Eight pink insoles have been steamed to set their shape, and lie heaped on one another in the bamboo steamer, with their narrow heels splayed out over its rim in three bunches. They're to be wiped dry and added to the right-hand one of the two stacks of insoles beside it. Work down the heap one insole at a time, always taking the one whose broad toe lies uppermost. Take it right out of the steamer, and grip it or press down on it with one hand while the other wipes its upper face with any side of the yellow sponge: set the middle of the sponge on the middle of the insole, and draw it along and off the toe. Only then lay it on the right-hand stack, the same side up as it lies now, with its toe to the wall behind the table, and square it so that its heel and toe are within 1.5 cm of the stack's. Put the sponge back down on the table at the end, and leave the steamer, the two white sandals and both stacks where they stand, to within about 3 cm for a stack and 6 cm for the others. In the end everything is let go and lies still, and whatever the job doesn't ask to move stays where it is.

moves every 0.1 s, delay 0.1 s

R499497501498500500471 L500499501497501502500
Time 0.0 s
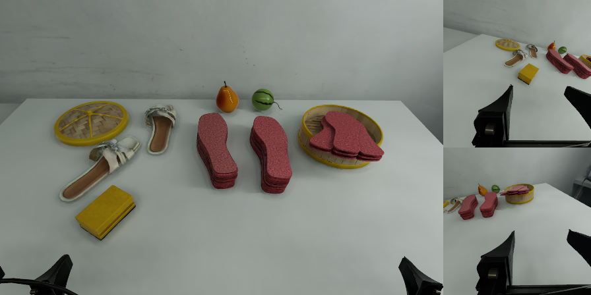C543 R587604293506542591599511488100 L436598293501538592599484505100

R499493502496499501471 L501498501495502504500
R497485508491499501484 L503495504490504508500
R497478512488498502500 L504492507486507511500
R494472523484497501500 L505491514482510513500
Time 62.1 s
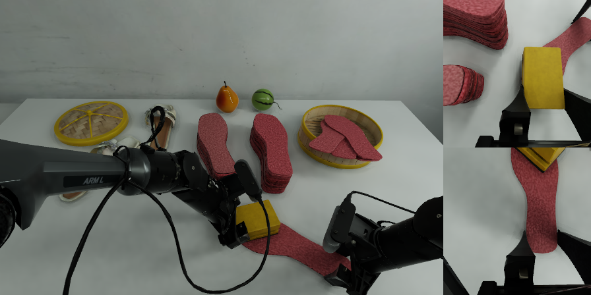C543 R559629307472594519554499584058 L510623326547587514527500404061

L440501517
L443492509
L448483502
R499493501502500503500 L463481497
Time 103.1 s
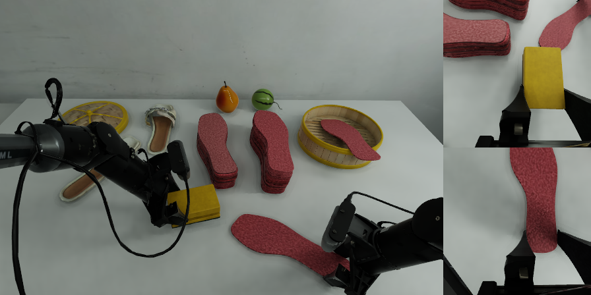C543 R559628306473594519557499582057 L484617329547587512526499403061

L516500495
L537500489
L555500484
L570500481
L577499481
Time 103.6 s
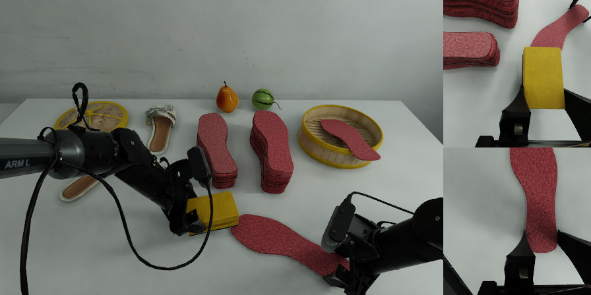C543 R559628306473594519557499582057 L499617323547588510524498403061

L581500482
L582501482
L571504485
L561507487
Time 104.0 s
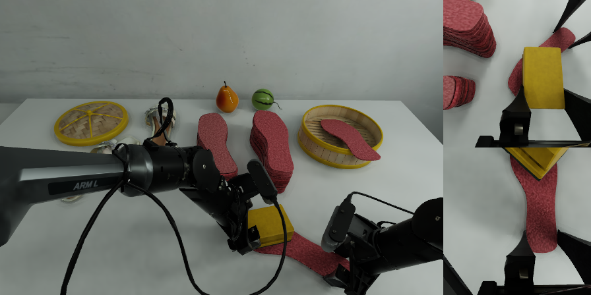C543 R559628306473594519557499582057 L522617316546588509524498403061

L539514494
L522519499
L510517503
L505512505
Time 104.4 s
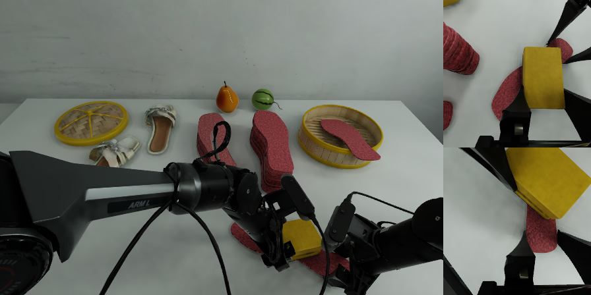C543 R559628306473594519557499582057 L534623313545588510525498403061

L497508506
L490507507
L474506513
L459506519
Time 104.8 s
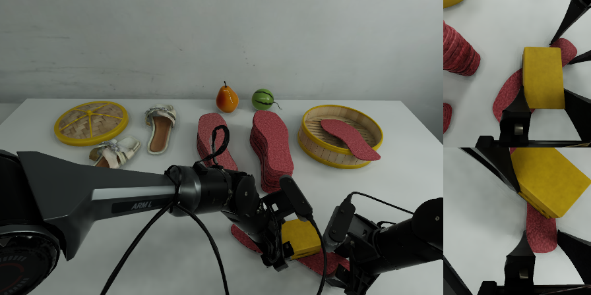C543 R559628306473594519557499582057 L532623314547587511525499403061

L447507524
L443507525
L442507523
L442507522
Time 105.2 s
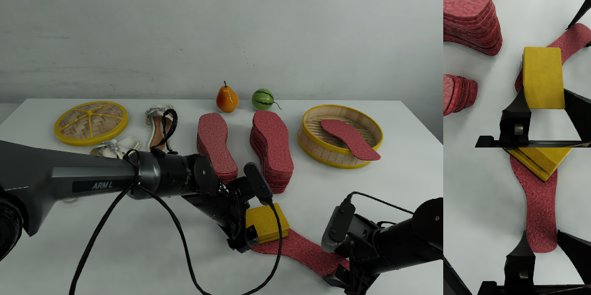C543 R559628306473594519557499582057 L514623324548587513527500404061

L442503520
L441500519
L444491510
L448482501
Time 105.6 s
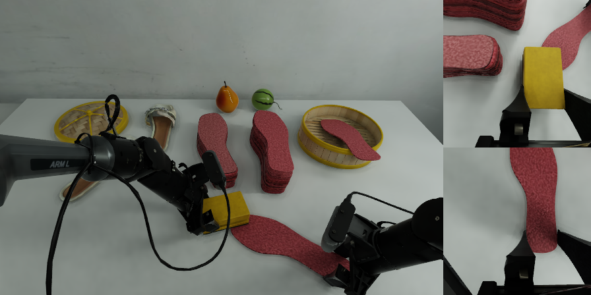C543 R559628306473594519557499582057 L494623331547587513527499404061

R500493500502500503500 L463480496
R499486500504500506500 L475484494
R497469506506503509500 L488492495
R494455511507505512500 L495497497
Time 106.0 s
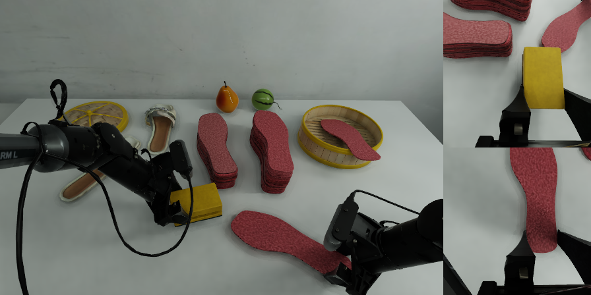C543 R558625307469592524557498582057 L484617330548587512527499404061

R490443523507512512500 L498499498
R486435534507518512500
R482446550503528508500
R479461557499533503500
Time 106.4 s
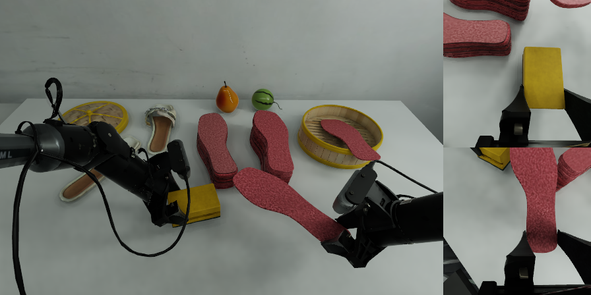C543 R554607317463586536572502570057 L484616329548587512526499404061

R485479543497526501500
R485489551496529499500
R481493561494533499500
R477493570493539500500
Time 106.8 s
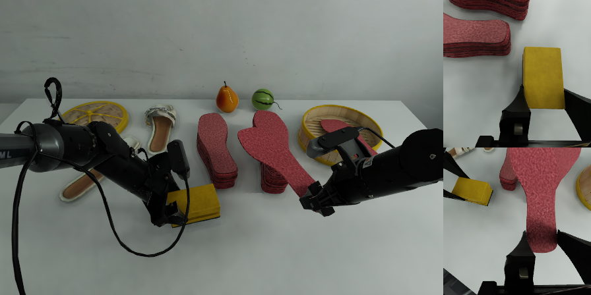C543 R548602330474588539588506546057 L484616329548587512526499403061

R478494569492540500500
R482499558492534500500
R486503548492529500500
R494507529494518499500
